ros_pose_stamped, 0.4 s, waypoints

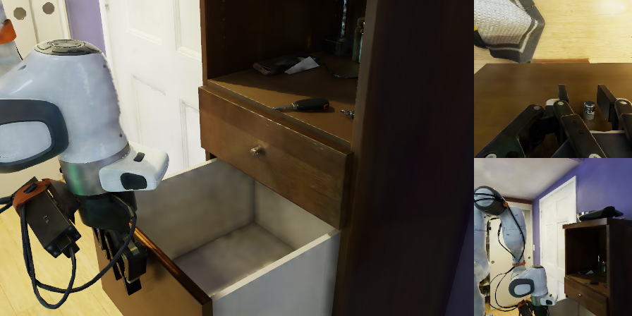R 314 -89 25, 10 -2 -99, -5 100 -3, 35. Camera 124 -642 513, 51 73 -46, 82 -57 0
pose: {position: {x: 0.3143, y: -0.0889, z: 0.0255}, orientation: {x: -0.025, y: 0.998, z: -0.013, w: 0.048}}
gripper: {position: 0.0348}

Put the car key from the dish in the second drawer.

pose: {position: {x: 0.3028, y: -0.0846, z: 0.0408}, orientation: {x: -0.029, y: 0.999, z: -0.008, w: 0.031}}
gripper: {position: 0.0432}
